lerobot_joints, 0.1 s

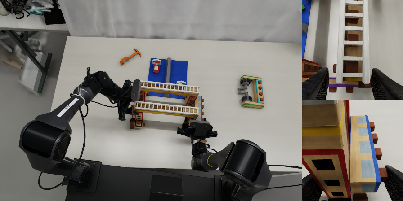R joints 65 108 -18 66 -58 -5, 266 -143 75, 87 2 -49, 2 -100 -1, 74. L joints -14 93 -57 -38 58 96, 269 116 159, 0 -53 -85, -100 -1 1, 54. Camera -38 35 950, 39 3 -92, 11 -99 2
{"right_j1.pos": 65.0, "right_j2.pos": 107.7, "right_j3.pos": -18.1, "right_j4.pos": 66.0, "right_j5.pos": -58.0, "right_j6.pos": -4.8, "right_grip.pos": 74, "left_j1.pos": -13.5, "left_j2.pos": 92.6, "left_j3.pos": -57.0, "left_j4.pos": -38.3, "left_j5.pos": 58.3, "left_j6.pos": 96.3, "left_grip.pos": 54}

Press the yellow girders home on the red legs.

{"right_j1.pos": 65.2, "right_j2.pos": 107.6, "right_j3.pos": -18.1, "right_j4.pos": 65.6, "right_j5.pos": -57.8, "right_j6.pos": -4.6, "right_grip.pos": 34, "left_j1.pos": -11.2, "left_j2.pos": 92.0, "left_j3.pos": -56.1, "left_j4.pos": -37.7, "left_j5.pos": 59.5, "left_j6.pos": 98.1, "left_grip.pos": 55}
